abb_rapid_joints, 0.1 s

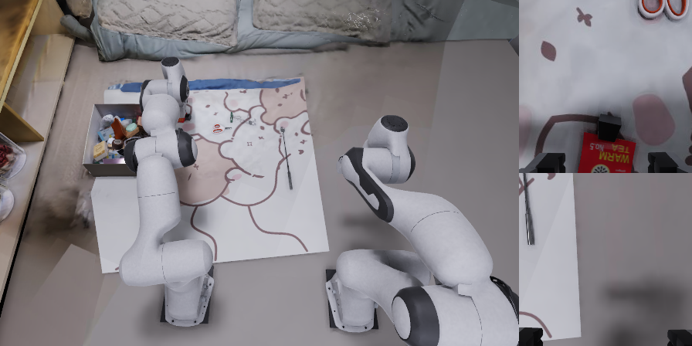R joints 1 -39 0 -159 -1 119 45, 322 -302 310, -2 -2 -100, 3 -100 2, 78. L joints 10 61 -3 -59 3 124 141, 781 423 98, 6 1 -100, -100 -3 -6, 51. Camera -174 48 1219, 47 0 -88, 3 -100 1
T_ROB_R: MoveAbsJ [0.6,-39.4,0.4,-159.4,-1.0,118.9,44.9], vmax, fine, tool0;
T_ROB_R: g_MoveTo 78.0;
T_ROB_L: MoveAbsJ [10.1,61.1,-2.9,-59.2,3.1,123.8,140.6], vmax, fine, tool0;
T_ROB_L: g_MoveTo 51.0;

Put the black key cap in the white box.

T_ROB_L: MoveAbsJ [10.4,62.5,-3.6,-58.3,4.1,125.2,143.3], vmax, fine, tool0;
T_ROB_L: g_MoveTo 52.8;
